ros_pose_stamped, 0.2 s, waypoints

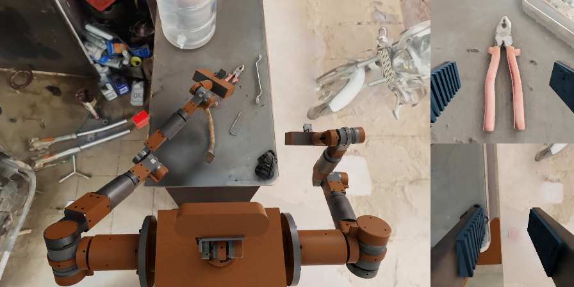R 380 -323 209, 34 -1 -94, -4 -100 0, 37. L 720 -53 86, 57 -42 -71, -59 -81 0, 79. Camera -9 14 1246, 34 -2 -94, -2 -100 1
right_pose: {position: {x: 0.3805, y: -0.3232, z: 0.2093}, orientation: {x: 0.985, y: -0.022, z: 0.171, w: 0.004}}
right_gripper: {position: 0.0373}
left_pose: {position: {x: 0.7197, y: -0.0532, z: 0.0859}, orientation: {x: 0.879, y: -0.285, z: 0.363, w: 0.120}}
left_gripper: {position: 0.0791}

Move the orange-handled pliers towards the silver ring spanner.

right_pose: {position: {x: 0.3803, y: -0.3232, z: 0.2094}, orientation: {x: 0.985, y: -0.022, z: 0.172, w: 0.004}}
right_gripper: {position: 0.0360}
left_pose: {position: {x: 0.6952, y: -0.0253, z: 0.1229}, orientation: {x: 0.881, y: -0.283, z: 0.362, w: 0.116}}
left_gripper: {position: 0.0794}
